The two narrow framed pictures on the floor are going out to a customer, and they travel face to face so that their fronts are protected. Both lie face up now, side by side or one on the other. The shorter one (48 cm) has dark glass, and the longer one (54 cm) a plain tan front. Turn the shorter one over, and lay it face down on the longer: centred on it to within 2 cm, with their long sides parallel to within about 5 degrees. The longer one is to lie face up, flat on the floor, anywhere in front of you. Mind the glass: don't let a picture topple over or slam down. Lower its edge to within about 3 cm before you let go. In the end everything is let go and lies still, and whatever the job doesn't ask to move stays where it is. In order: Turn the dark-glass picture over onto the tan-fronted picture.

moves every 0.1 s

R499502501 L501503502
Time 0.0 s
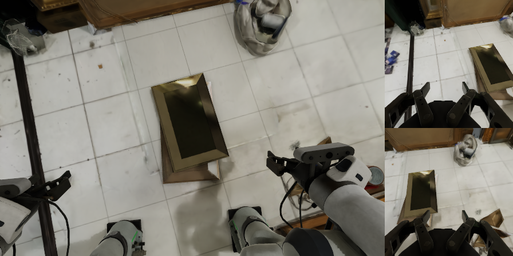C583 R573650247494589546599500513088e573600097 L395644231495587549600501508088e423601081

R498504502499500501500 L503505504500500499500
R494509506498499502500 L507513510499500497500
R491513510497498503500 L511519517499500495500
R486519515496497505500 L517527525499501492500
R482523519495497507500 L521533531499501490500
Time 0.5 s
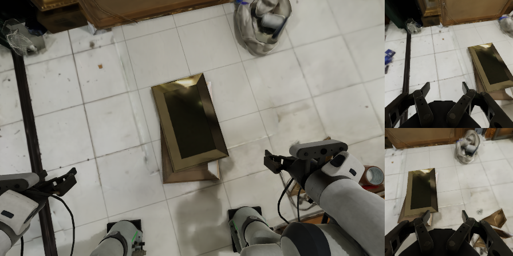C583 R572654249492590543599502514088e574597100 L397649234498588548600498507088e422598084

R483520518495497507500 L519529528499500491500
R482522520495497507500 L519530529498500491500
R481523523495497507500 L520531530498500490500
R482519522495497507500 L518527527498500491500
R481520524494496507500 L519530529498500490500
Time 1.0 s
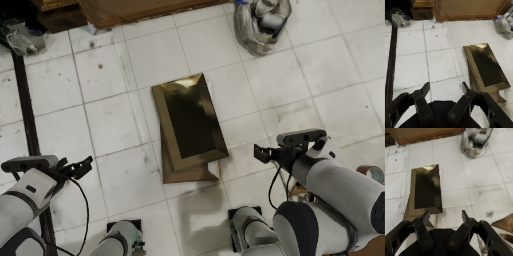C583 R566664254485592536598510517088e578588111 L403661243508588546599488506088e416588094

R481521526494496508500 L520532530498500490500
R483519525495496507500 L518528528499500491500
R482521526494496507500 L519531530499500491500
R481523526494496507500 L519532531499501491500
R482520525495496507500 L516528529499501492500
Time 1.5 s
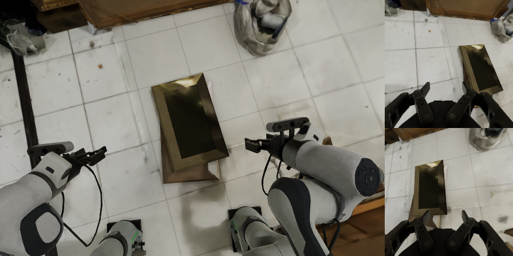C583 R560673260476593528596519520088e581580126 L411673251518588544597477508088e409580108

R481523527494496507500 L516530530498502491500
R480525528494496508500 L517530532498502490500
R484520525495497506500 L514524529498502492500
R483524528494497506500 L514527528498503491500
R480527530494497507500 L516529527498503489500
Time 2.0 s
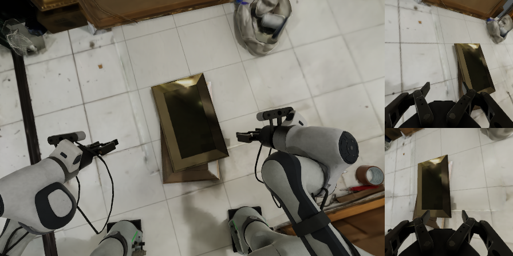C583 R553682266467592519593529522088e581574144 L418684258530586541593464507088e403575125

R484520525496497506500 L511522523499502491500
R484524528495497506500 L511524521498502490500
R482527529494497507500 L513525520498502488500
R485520525496497506500 L511519517499502490500
R483524526494496505500 L513522516498503489500
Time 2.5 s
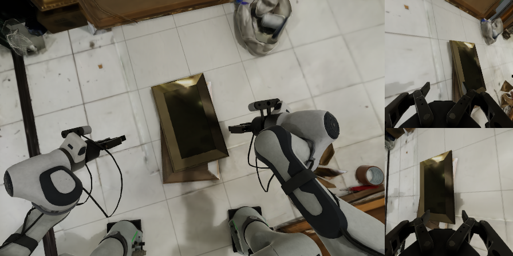C583 R547692273459591511590538523088e577573162 L423694262544581538586450507088e400573141

R480527527493496506500 L516524516497503486500
R483520523495497506500 L512518514498503489500
R483524525494496506500 L511522516498503489500
R481527527493496507500 L514525518498502487500
R484520523495497506500 L511520516498502489500
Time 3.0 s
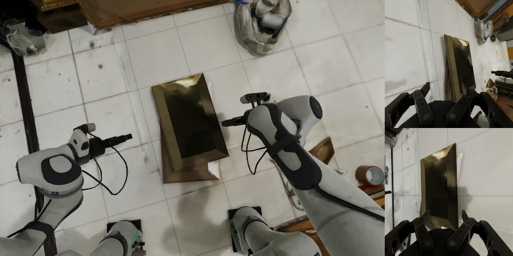C583 R541701279452588502586546523088e569575179 L429701263560572534575434508088e405574154

R483524526495497506500 L510526517498503490500
R480528528494496507500 L513529518498503488500
R483521523495497507500 L510523516499503490500
R482525526495496507500 L509529516498503490500
R482526526495496507500 L508529517498502489500
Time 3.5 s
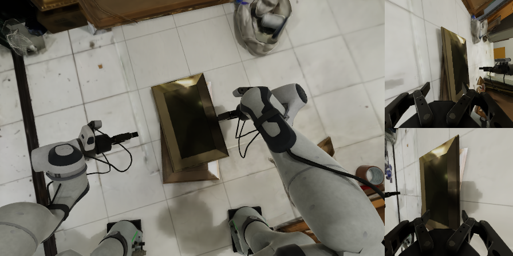C583 R535711285447585493582553522088e560581195 L435709266572563529563423510088e418578172

R484521523496497507500 L507524515499502489500
R486520523496498507500 L507525514499502490500
R487517521496498507500 L508523514499502490500
R487513520497498507500 L509520513500501490500
R489510518498499506500 L507517512500501492500
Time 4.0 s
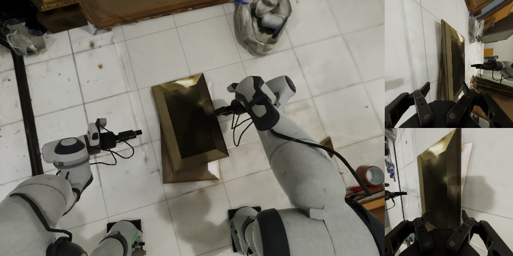C583 R531719291444581486579558522088e556589207 L439717268580554526552416512088e426586187

R490508516498499506500 L506515511501501493500
R490505514498499506500 L505511511501501493500
R491504513499499506500 L505509510502501493500
R492504513499499506500 L504508510502501494500
R492503511500500505500 L503507509502501495500
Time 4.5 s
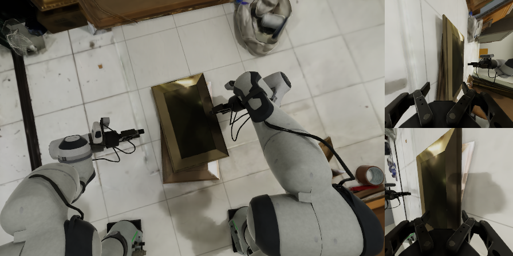C583 R529722293442579483577561521088e555594212 L441721270584548524546412514088e427591194

R493503511500500505500 L504507509502501495500
R492502510500500505500 L504506508502500495500
R493500509500500505500 L503505508502500496500
R495498508500500504500 L501503507502500497500
R496497507500500504500 L500501506503500498500
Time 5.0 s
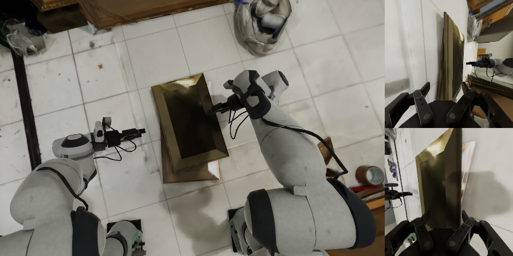C583 R528724294441579482576562521088e555596214 L442723270586546523544411514088e428594197

R496496506500500504500 L500499506503500498500
R496496506500500504500 L500499506503500498500
R497496505501501504500 L500499506503500498500
R497497505501501503500 L500500505
R498499503 L500501503
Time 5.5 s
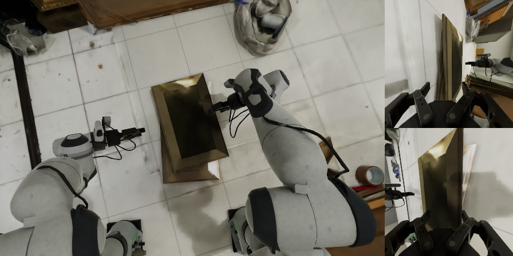C583 R527723296439577482574564521088e555596215 L442723271586544524542410513088e427595198

hold
hold
hold
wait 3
R500505500
R500510500
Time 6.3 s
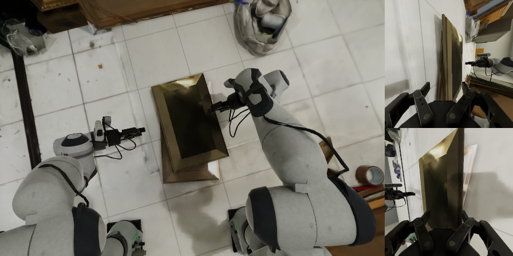C583 R527723296438577482574564521088e555597215 L442723272587544524542410512088e427596199

R499518499
R498525500500499500500
R499526501
R499525503
R499517503
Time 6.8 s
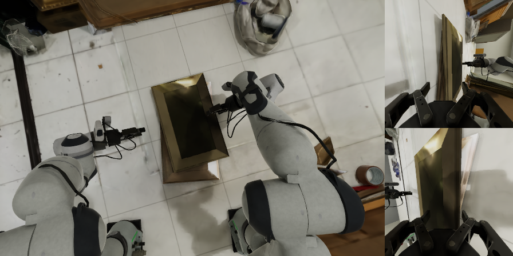C583 R526731295437576481573565521088e555600218 L442723272587544524542410512088e427596199

R497509503
R494503502
R491499501
R485499498
R480499495
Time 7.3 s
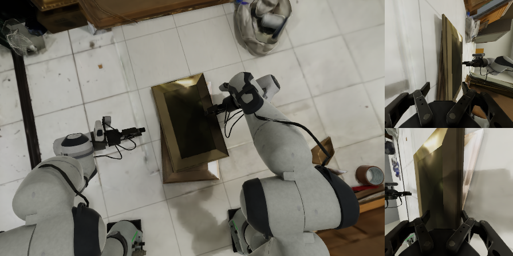C583 R522732295437575481572566522088e554602219 L442723272587544524542410512088e427596199

R472499492
R465498487
R457498483
R455497480
R466497480499501497500
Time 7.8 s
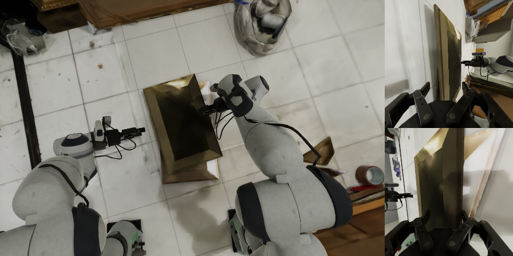C583 R511733294437575481571566524088e551602218 L442723272587544524542410512088e427596199

R473497480499502497500
R500500500500500500500
R500500500
R502500500
R502500500
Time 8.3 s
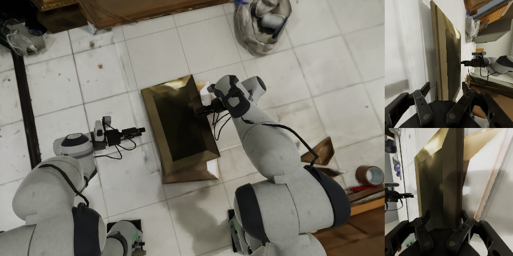C583 R509733294437575481571566524088e550602218 L442723272587544524542410512088e427596199

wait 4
R502497500
R503493500
R503492500
R503492499
R500493497
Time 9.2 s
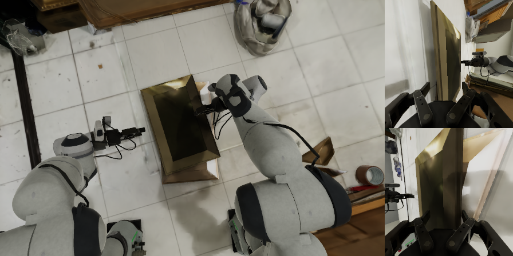C583 R509732295436575482571566524088e551602218 L442723272587544524542410512088e427596199

R496494495
R492494493
R488494491
R485494490
R481493489
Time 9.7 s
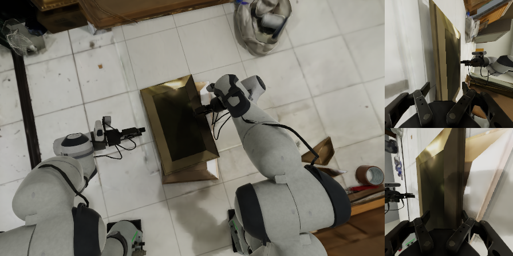C583 R507732294436574481570567525088e550602218 L442723272587544524542410512088e427595199

R480493489
R481493489
R485493490
R489494491499502498500
R499488494499502498500
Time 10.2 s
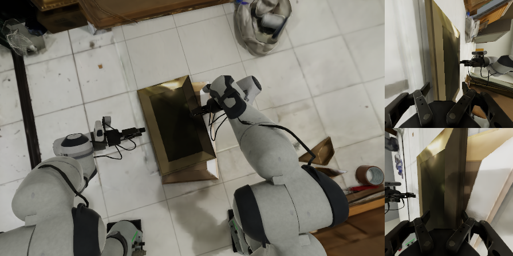C583 R504732293436574480569567526088e550601218 L442723272587544524542410512088e427595199

R507483497499503498500
R514477499499503498500
R520473501499502498500
R518476498498502498500
R514482495498501498500
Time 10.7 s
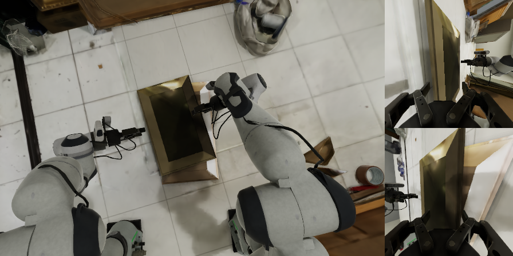C583 R507727296435574482569567526088e551600217 L442723272587544524542410512088e427595199

R509488492498501497500
R506492490498500497500
R504493489498500497500
R504493489498500497500
R504493490498501497500
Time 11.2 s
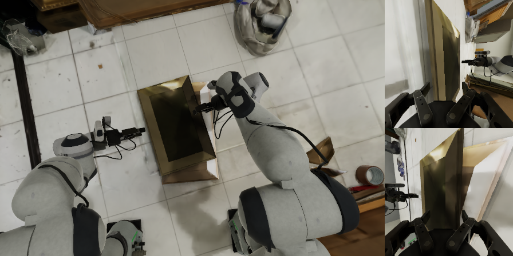C583 R508726295436574481570567525088e552599216 L442723272587544524542410512088e427595199

R502494492
R501496494
R501499497
R501502499
R501504502
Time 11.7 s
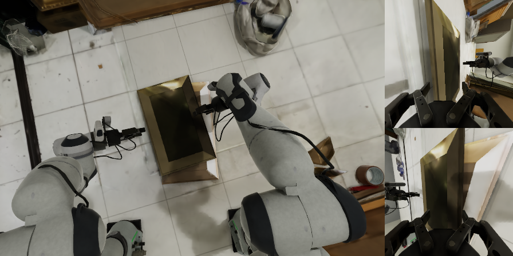C583 R509724293436575481571567523088e552597214 L442723272587544524542410512088e427595199

R501504503
R500503504
R500503503
R500502503
R499502502
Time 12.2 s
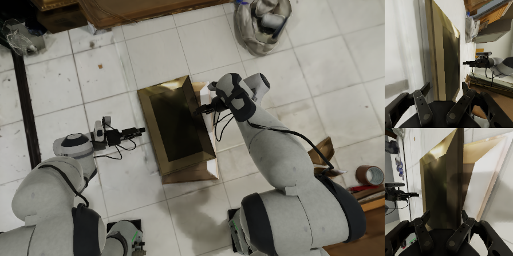C583 R509724293437575481571566524088e552596214 L442723272587544524542410512088e427595199

R499502502
R499502502
R503497502 L502506501
R507493502 L505511502500499500500
R517481502501501498500 L508518504
R525470502502501498500 L511525505500497500500
R524465501 L510527505
R525458498502502499500 L508528505
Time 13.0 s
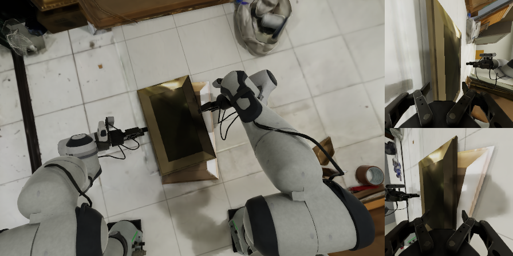C583 R516719296439578484574563524088e554594212 L445726272586544526542410514088e428596199

R526455494501502499500 L505527504
R529454491501502499500 L503526506501499500500
R523461490 L502523507
R524461490500501500500 L501519507
R526461490500501499500 L501516507
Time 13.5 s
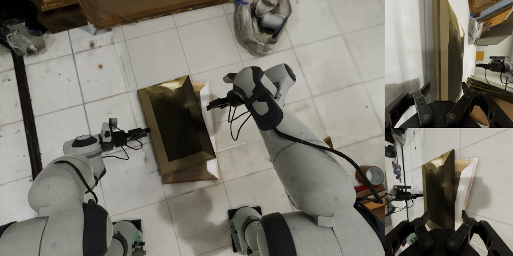C583 R525707297442581488577559524088e558587204 L447730272586544527541410516088e430598201

R529458492501501499500 L500514508503501501500
R523464492 L500514508503501501500
R524462492501501500500 L501513508503501500500
R526461491501501500500 L503513508503501500500
R529458491501502499500 L503513508503501500500
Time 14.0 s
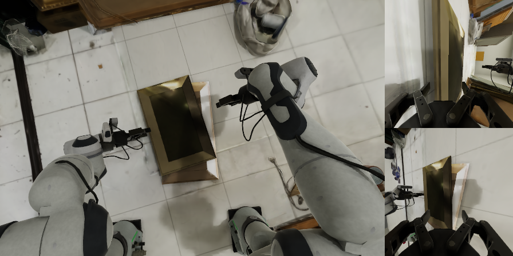C583 R535695297445583491580555524088e562583198 L447730272585544527541410516088e430598201

R524464491 L503513508503501500500
R524462491501501500500 L503513509503501501500
R525462491501501499500 L503513509503501501500
R528459492 L504513509503501501500
R523464493501501500500 L504513508503501501500
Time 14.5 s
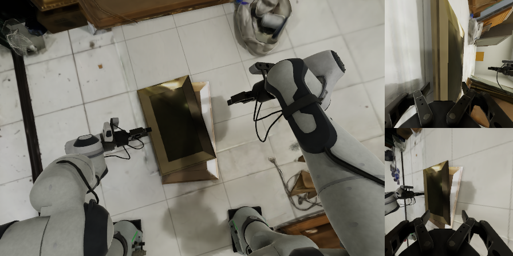C583 R545683297448585494582552523088e567579191 L448730273585544528541410516088e430598201

R525462494501501500500 L506512509
R527461496501501499500 L508512509
R530458497501501498500 L510511510
R524464497 L509511509
R529469498501501498500 L510511510
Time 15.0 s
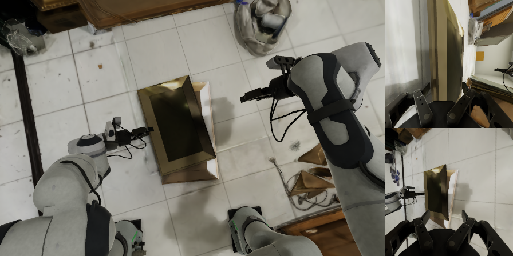C583 R555672297450587497584549523088e570577186 L451731273585544528541410516088e431598201

R535474497502502497500 L511510511
R535479498502502497500 L511510511
R538489497502502497500 L512510511
R540498497502502497500 L512509511
R543506498502501497500 L514508511
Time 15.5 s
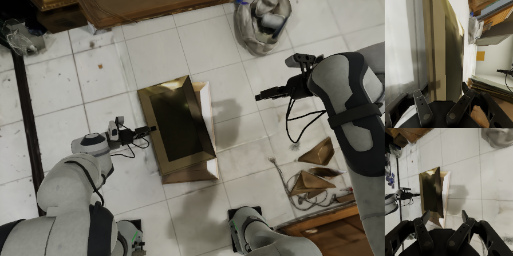C583 R569668297455589501587544520088e573576183 L454731274585545528542411515088e432599201

R544513499503501497500 L513507511
R544520500504500496500 L513506511
R543525501504500496500 L512506511
R535523501503499496500 L511505511
R531521502503499497500 L509505510
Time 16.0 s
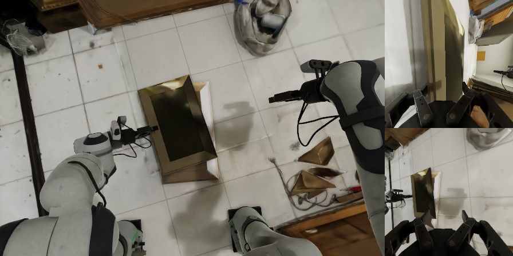C583 R584674296459591506590540518088e574576184 L456732275585546528543411515088e433599200

R527518503503499497500 L508505510
R525516503502498497500 L507505510
R522514502502498498500 L507505510
R519512502502498498500 L506505509
R517510502502498498500 L503505507
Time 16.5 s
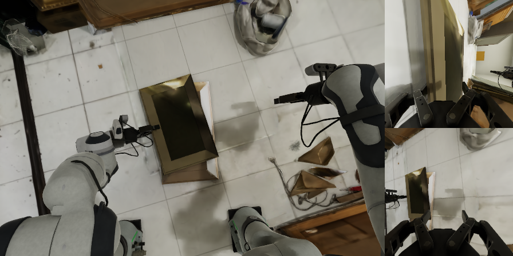C583 R591679297462592509592536517088e575577186 L458732277585545528542411514088e433599201

R513508502 L500504504
R512507501 L498503501
R512507501 L496502498
R513508501501498499500 L496501497
R514508502 L496500497
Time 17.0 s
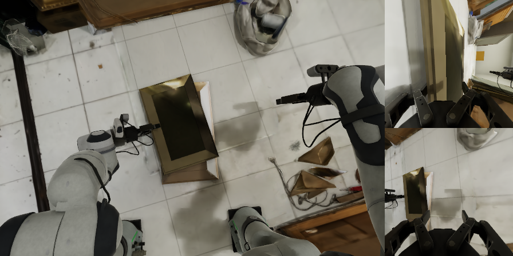C583 R594680297463592509592535517088e575577186 L458733278585544528542410514088e434601202

R511507502 L498500497
R508506502 L500500497
R506504502 L501500497
R505503502 L501500497
R505503502 L501500497
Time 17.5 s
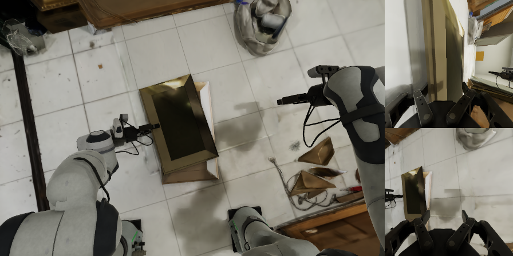C583 R596681297464593509592535518088e575577187 L458733278585544528542410514088e433601202

R505502502 L500500497
R503502503 L500500497
R500500504 L500500497
R498499504 L500500497
R498498504 L500500498
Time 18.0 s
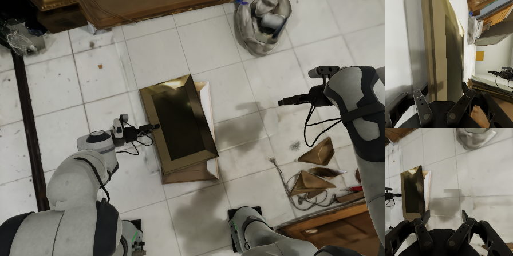C583 R597682297464593509592534519088e575578188 L458733278585544528542410514088e433601202

R498498503
R499499501
hold
hold
hold
hold
